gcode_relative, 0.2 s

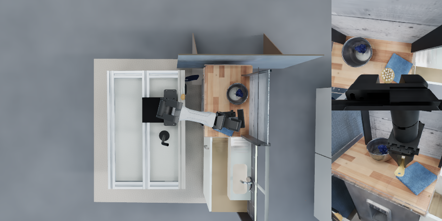R 266 -51 83, 36 7 -93, 12 -99 -2, 13. Camera 14 52 1983, -2 -3 -100, 100 1 -2

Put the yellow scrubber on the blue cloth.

G91 G1 X6.6 Y-16.3 Z-9.5 A-0.1 B-0.1 C2.0 S0.0
